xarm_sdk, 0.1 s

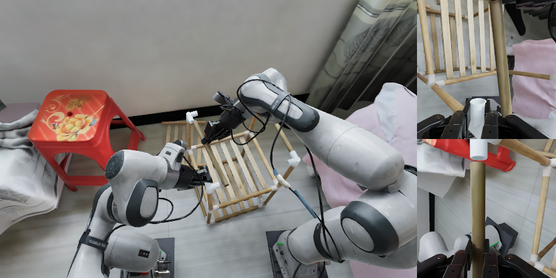R 347 35 563, -29 71 -65, 19 -62 -76, 18. L 185 42 570, 15 -61 -78, 15 -76 63, 21. Camera -110 50 1338, 52 -3 -86, -6 -100 -1
right.set_servo_cartesian([347.1, 35.0, 563.1, -130.3, 2.3, 20.2])
right.set_gripper_position(172)
left.set_servo_cartesian([185.1, 42.2, 569.7, 141.2, -1.1, 12.3])
left.set_gripper_position(204)

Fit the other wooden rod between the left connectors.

right.set_servo_cartesian([346.4, 42.1, 558.5, -130.2, 2.5, 20.0])
right.set_gripper_position(0)
left.set_servo_cartesian([185.1, 42.5, 569.7, 141.1, -1.1, 12.4])
left.set_gripper_position(1)
